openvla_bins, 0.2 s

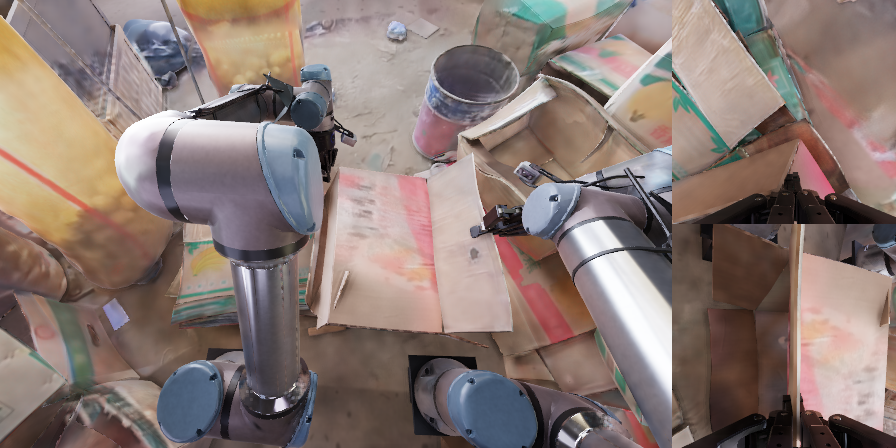R 309 16 598, -59 31 75, -81 -29 -52, 4. L -30 -148 886, 7 73 68, 49 -62 61, 0. Camera 945, -1 -42 -91

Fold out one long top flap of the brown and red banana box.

128 129 129 127 128 128 0 119 131 129 128 128 128 0
